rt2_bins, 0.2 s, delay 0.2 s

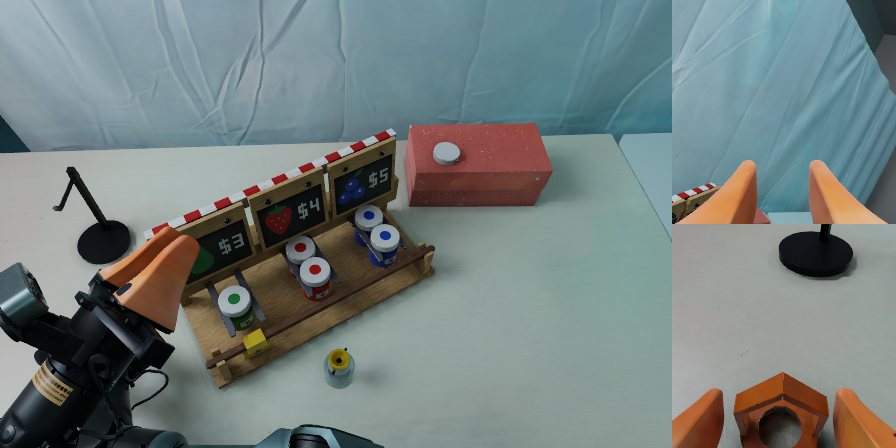R 301 285 41, 78 38 -49, 43 -90 0, 61. L 243 86 376, 73 -59 34, -68 -57 46, 29. Camera -13 -46 746, 59 -3 -80, -5 -100 0

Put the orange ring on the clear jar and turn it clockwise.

0 128 128 128 128 128 128 97 128 128 128 128 128 128 179
